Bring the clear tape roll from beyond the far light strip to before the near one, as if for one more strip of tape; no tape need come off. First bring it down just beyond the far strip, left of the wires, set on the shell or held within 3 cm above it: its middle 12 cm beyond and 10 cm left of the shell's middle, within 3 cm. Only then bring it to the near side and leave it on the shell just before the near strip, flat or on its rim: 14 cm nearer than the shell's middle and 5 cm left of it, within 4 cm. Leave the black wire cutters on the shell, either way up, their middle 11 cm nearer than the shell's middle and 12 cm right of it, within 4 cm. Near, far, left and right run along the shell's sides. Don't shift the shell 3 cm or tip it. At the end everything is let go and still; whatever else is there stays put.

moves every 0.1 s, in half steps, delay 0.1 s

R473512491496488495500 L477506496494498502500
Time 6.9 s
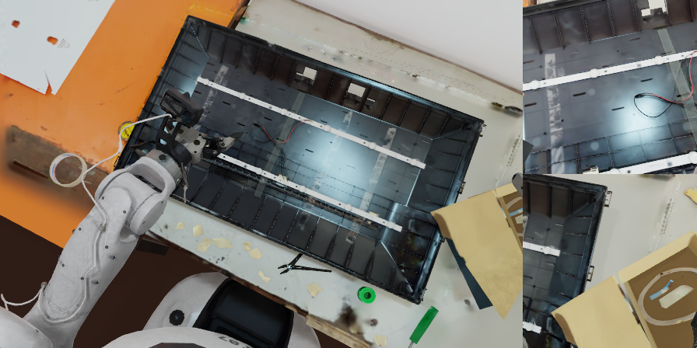C575 R618656290511559580599503483121e578665183 L478682331554530578582500443121e402671212

R446524483493474492500 L454512492491494504500
R455522483493478494500e523490450 L457508493493494505500
R457524483493480492500e533482442 L457510493493494503500
R446530478489474487500 L448510493491494504500
R453524484493478492500 L458510493493496505500
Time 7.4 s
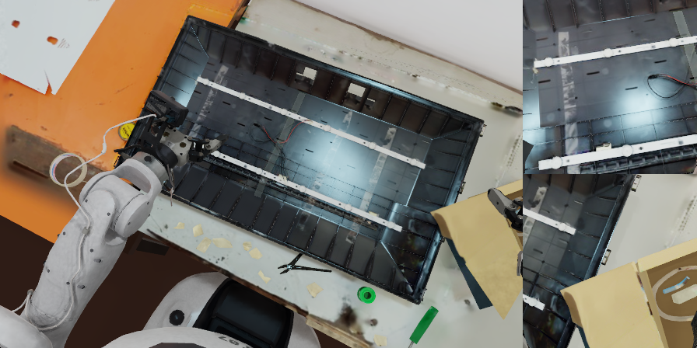C575 R606661285499563577600495505121e582663175 L467685329550538578585498447121e399669209

R455522483493480494500e524478458 L460508492493496505500
R444526479492474490500e533470448 L451512491491494504500
R454528482490478491500 L457508493493494503500
R450526483493478492500 L458510493493496503500
R441528480493474492500e521474466 L451510491491496504500
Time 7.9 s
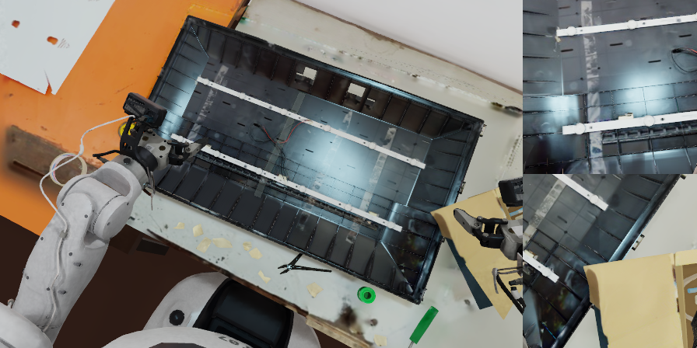C575 R595666282490568573597490522121e586660167 L458687328546543577587497450121e396666206

R448524482493478494500e527466466 L455510494493496505500
R453526478490478491500 L457508493493496505500
R440528479490474491500 L451512491491494504500
R448524484493478492500 L457508493493494505500
R450524481493478492500e518474486 L456510492493496505500
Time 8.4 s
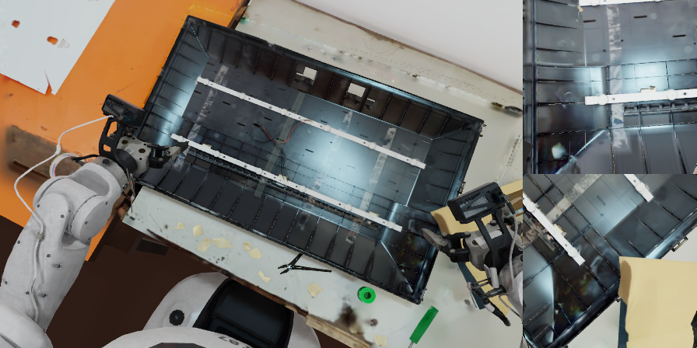C575 R580673276480574564589486544121e590655162 L446690326540551576589496455121e392663203

R442528478492472490500e523468487 L451510491491496504500
R452522482493478492500 L457510493493494503500
R451520485493478494500 L457508493493494505500
R441524480492472490500 L449512490489494504500
R451518485495478493500e513482506 L458508493493496503500
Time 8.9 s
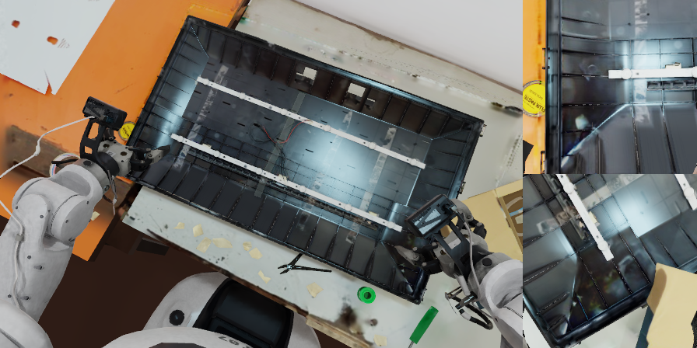C575 R567680271472580554576483563121e593652162 L434693323536558573591495459121e390661200

R451518485495478493500e516480507 L457508493493496505500
R447524480492474490500 L449514490489494504500
R456518485493478492500 L457510493493494505500
R454518486494478491500 L457510493493494505500
R441522482492472490500e510488526 L447512491489494504500
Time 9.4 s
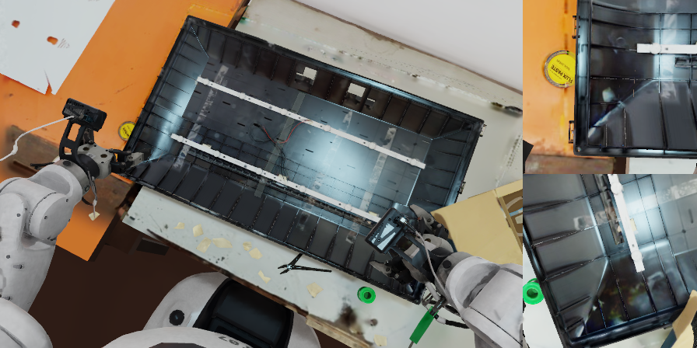C575 R556684267469584544562483576121e594650165 L425695322531564571593495463121e388659199

R452518487493478494500e516478519 L457510493491496504500
R458516486495478493500 L455510494493496505500
R447522480492472490500 L447514491489494504500
R454516486495478493500 L457510493491494506500
R452516487495478493500e509484533 L457508495493494505500
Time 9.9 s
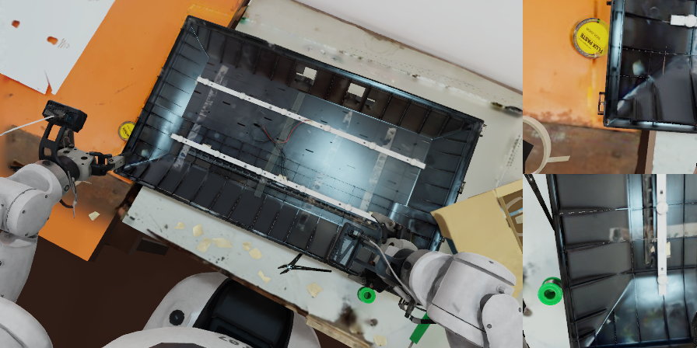C575 R544690262467589531543485589121e595649171 L414698319526570566595495468121e385657199

R445524481492470490500e511480545 L447514491489494504500
R461516488494478491500 L457510493491494504500
R459516488495478493500 L457508493491494506500
R448524482492472490500 L446512489489494504500
R458518486493480494500e504482543 L457510493493494503500
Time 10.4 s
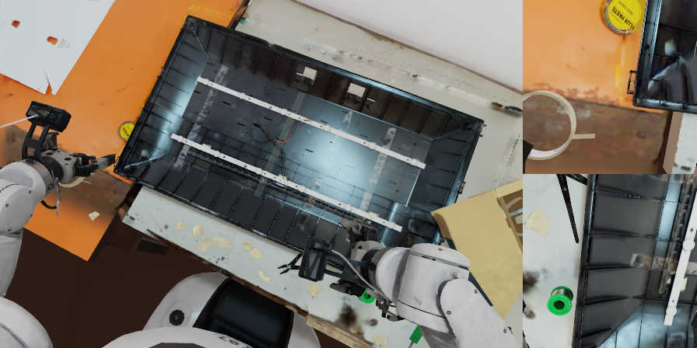C575 R533695258468593519522488597121e595648180 L403700317521576561596496473121e383655199

R456516487493478494500e506474549 L457510493491494506500
R456522485491472488500 L446512489487494505500
R461516488493478494500 L457508495493494503500
R463514489495482493500 L462508496493496505500
R460518486494480491500e493478552 L460510492493496505500
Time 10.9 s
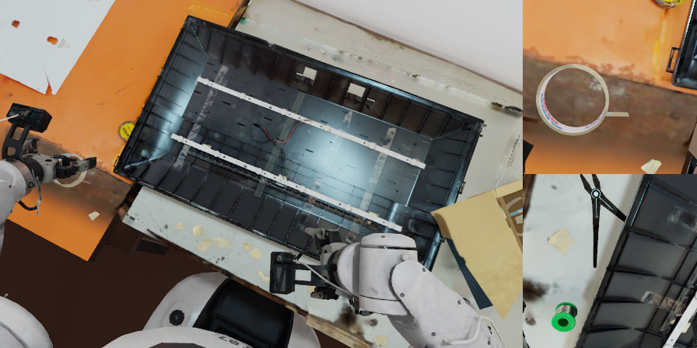C575 R522700254471596507502493600121e593647191 L392703315515582556597497478121e380653201

R451518485493478494500e493470559 L457508493493494503500
R481510495498488494500 L474506495494496502500
R481508495497490497500 L480504497496498501500
R478510494497488497500e494476535 L479504495496498501500
R477510492497488497500e496468540 L477504496496498501500
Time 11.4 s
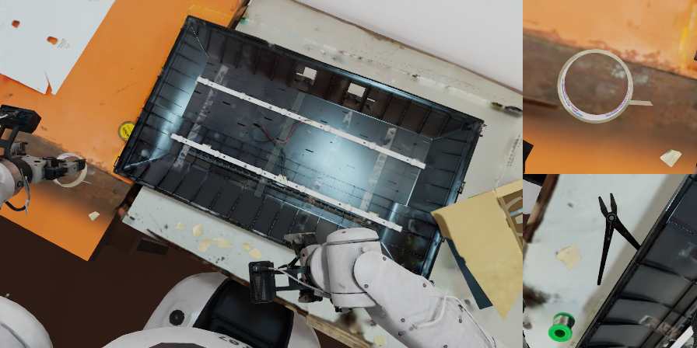C575 R514703251475597499489498599121e591644201 L385705314512585552598498481121e378652202

R488508496498492494500 L482504498496498501500
R488506498499494496500 L484504498
R486506497499494496500 L487502499496498501500
R488506496499494496500e499464530 L487502499
R488506496497494499500e501454534 L487502499
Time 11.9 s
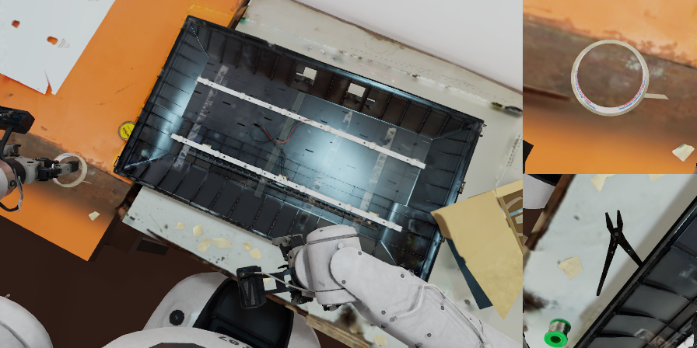C575 R510705249477597496482500598121e589640207 L381706313510586549598498483121e377652202

R496504501499494496500 L488502498498498501500
L493500498
hold
hold
hold
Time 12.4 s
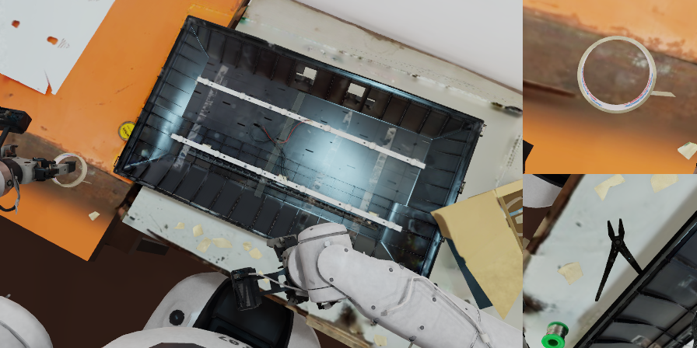C575 R509706249479598494479501598121e588634212 L380706313510587549599498484121e377652203

R502512499505492490460 L501512502501494502500
R504524499508486477460 L503526501501490502500
R501528497509484475460e472474548 L510534498499488498500
R502528499509484475460e469464551 L508534499499486498500
R508528503511482472460 L506534500502486499500
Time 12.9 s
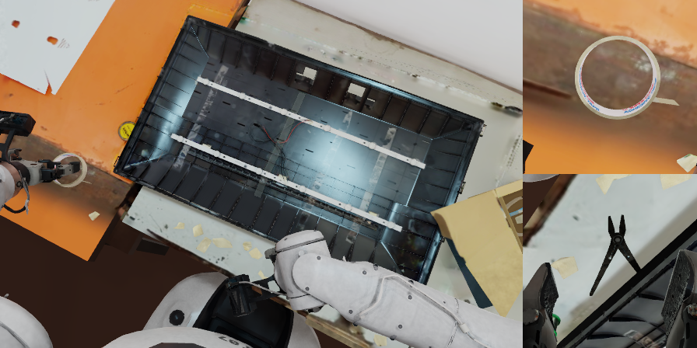C575 R510711249493600498470500595070e584633218 L380711313505587549600499491121e379653202

R505530502511482472468 L508534499502488499500
R503530501509482473483e452478547 L507538497499494498500
R502530499509484473494e445470552 L506540500
R507534506506490483500 L503534501
R504538505502494495500 L504524500
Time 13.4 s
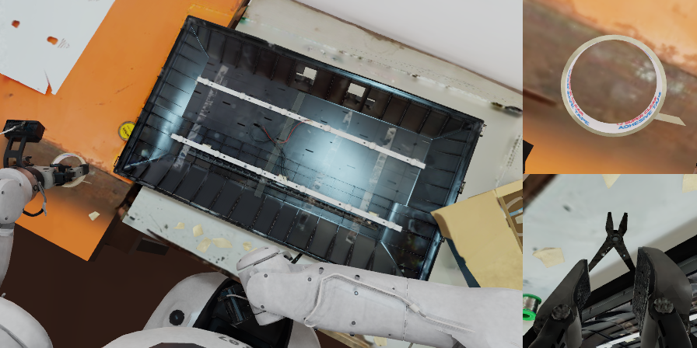C575 R512719250517598507456501590031e573627229 L381721313502587549600499498121e382656202

R503534503e484486513 L503516501
R499528498500500500500e479476519 L502514499
R507520506 L502512499
R503516503 L503510501
R501516502e485490510 L503508501
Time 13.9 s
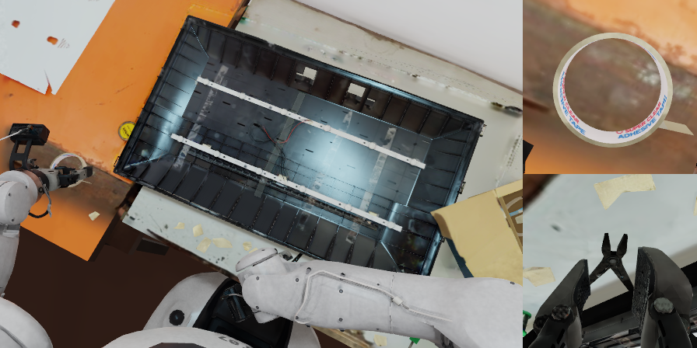C575 R512725250518598508456501590031e570626232 L381724312502587549600498498121e383657202

R497512499e484484513 L503506501
R503508503 L503508501
R501510502 L501512502
R499514503 L500514500
R497510499 L502508499
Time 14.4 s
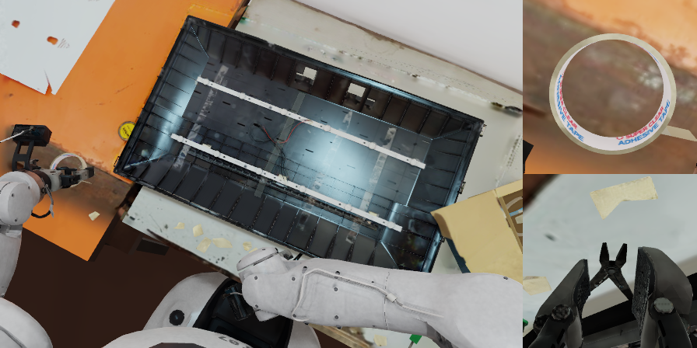C575 R513728251518598508456501590031e568624233 L381726313502587550600499498121e383657203

R497504499e491496506 L503504501
Re491494506
hold
hold
hold
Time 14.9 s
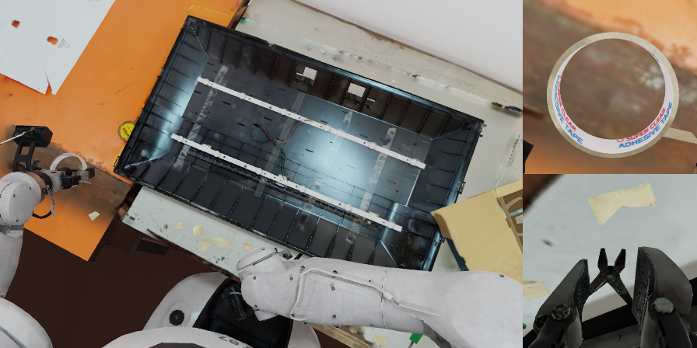C575 R512729251518598508456501590031e567624234 L381726313502587550600498498121e384658203

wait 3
R499502498499500498469 L500500500500500500460
R499502498499500498469 L500500500500500500460
R500500500500500500482 L500500500500500500460
R502500499500500500486 L500500500500500500460
R502500499500500500486 L500500500500500500460
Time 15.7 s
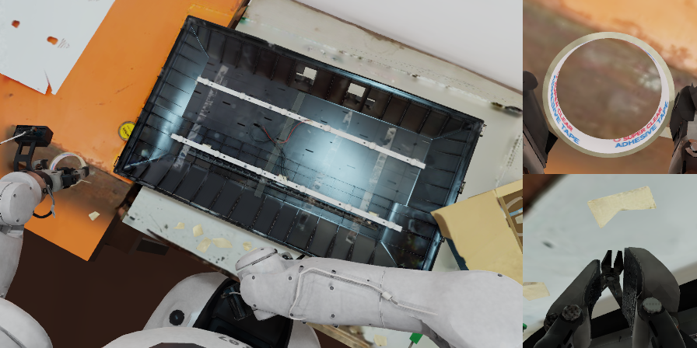C575 R512729251518598508456501590014e567624234 L381726313502587550600498498085e384658203

R502500499500498500486 L500500500500500500460
L500500500500500500460
hold
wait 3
R499496496500510500490 L517476506
R496490491500520500490 L535452512
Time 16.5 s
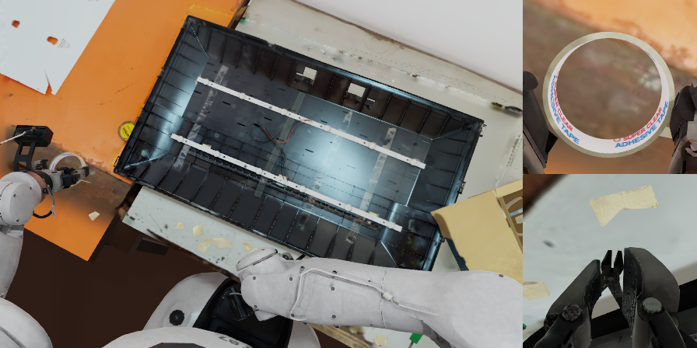C575 R513729250518598508456501590014e567624234 L381726313502587549600499498085e384658203

R492486490500524500490 L547436520
R491490495500514500490 L532456515
R490494497501514502490e487484510 L536462516
R492496497501520502490e485480512 L548462518
R496494501502522499490 L560452526
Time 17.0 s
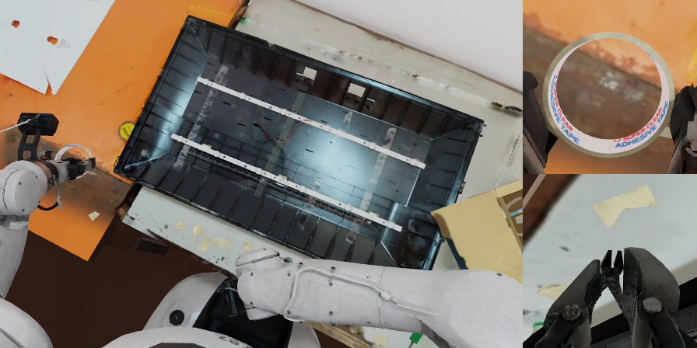C575 R512727248519598504474501597014e566623234 L392714316502587549600499498085e384659206

R497496503502514499490 L542466518
R494496502500514500490 L547478520504506499490
R495494498500520500490e490486506 L558484522502510499490
R493494498501524502490e488482509 L571482528504512499490
R497494503503514501490 L547486520504508499490
